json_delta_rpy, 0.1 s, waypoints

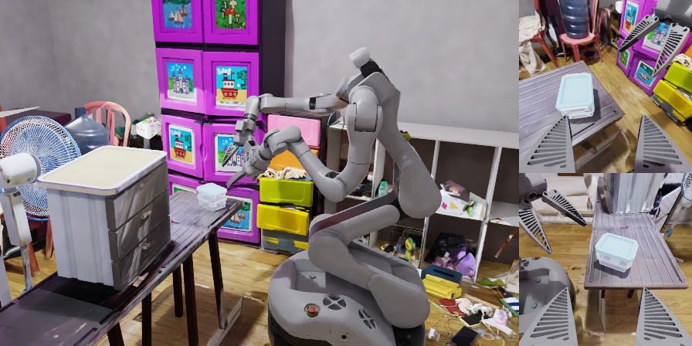R 532 -262 138, 18 64 -74, 97 -26 1, 119. L 476 -81 133, 49 -51 -71, -72 -70 0, 119. Base. Camera 154 1783 862, 12 -93 -34, -99 -13 0

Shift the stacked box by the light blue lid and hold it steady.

{"right": {"position": {"x": -0.2, "y": -0.1, "z": -0.2}, "rotation": {"roll": 0.1, "pitch": 0.3, "yaw": -0.1}}, "left": {"position": {"x": -0.2, "y": -0.3, "z": 0.0}, "rotation": {"roll": 0.1, "pitch": 0.4, "yaw": 0.2}}, "base": {"forward": 7.5, "left": -6.4, "turn_left": 0.7}}
